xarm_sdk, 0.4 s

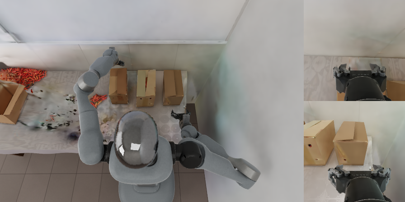R 391 -258 140, 82 5 -57, 6 -100 0, 102. L 796 249 169, 45 2 -89, 4 -100 0, 82. Camera -127 -45 1298, 45 0 -89, 0 -100 0
right.set_servo_cartesian([390.8, -258.5, 140.3, -179.7, -55.0, 3.1])
right.set_gripper_position(848)
left.set_servo_cartesian([795.8, 248.9, 169.2, -179.8, -26.9, 2.4])
left.set_gripper_position(685)

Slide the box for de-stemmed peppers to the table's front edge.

right.set_servo_cartesian([390.8, -258.4, 140.3, -179.7, -55.1, 3.1])
right.set_gripper_position(850)
left.set_servo_cartesian([801.9, 251.2, 142.7, -179.6, -27.3, 2.5])
left.set_gripper_position(686)
